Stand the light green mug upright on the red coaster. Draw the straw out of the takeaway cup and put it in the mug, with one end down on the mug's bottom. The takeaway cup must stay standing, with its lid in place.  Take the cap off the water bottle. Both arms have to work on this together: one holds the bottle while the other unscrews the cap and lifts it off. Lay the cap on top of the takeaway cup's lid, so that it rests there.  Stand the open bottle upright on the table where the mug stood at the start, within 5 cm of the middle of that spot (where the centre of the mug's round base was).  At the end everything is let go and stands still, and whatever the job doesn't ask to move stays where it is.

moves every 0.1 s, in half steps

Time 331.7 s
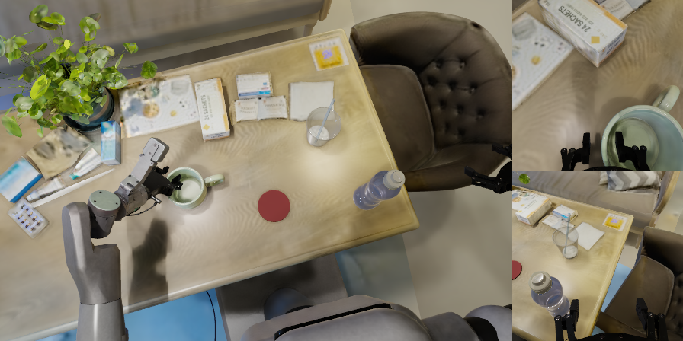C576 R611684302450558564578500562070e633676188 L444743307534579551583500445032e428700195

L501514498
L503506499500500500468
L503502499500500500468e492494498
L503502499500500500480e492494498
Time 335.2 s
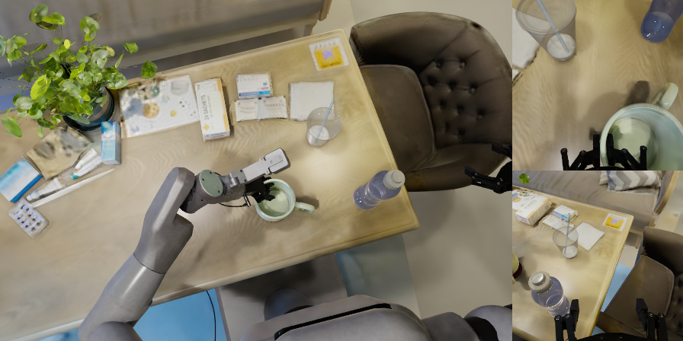C576 R611684302450558564578500562070e633676188 L509737300556579525542500409008e429695219

L506500500
hold
hold
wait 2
L500512500
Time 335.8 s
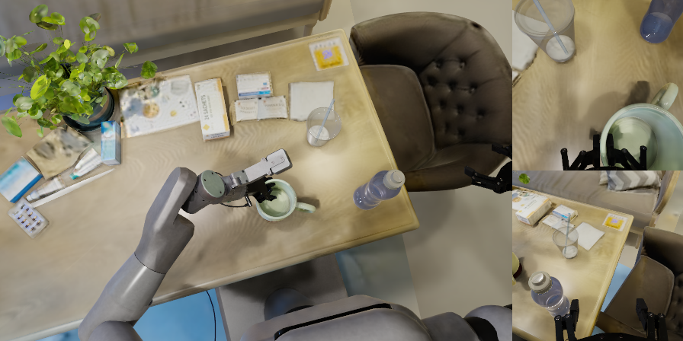C576 R611684302450558564578500562070e633676188 L509737300556579526541500409008e429695219

L498524499
L499522497
L499518497
L500516500
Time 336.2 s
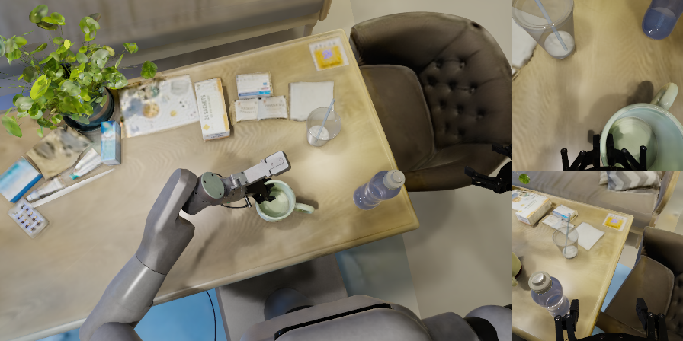C576 R611684302450558564578500562070e633676188 L509740300556579526542500409008e430696218

L500516500
L500512500
L502508501500500500522
L503504499500500500522
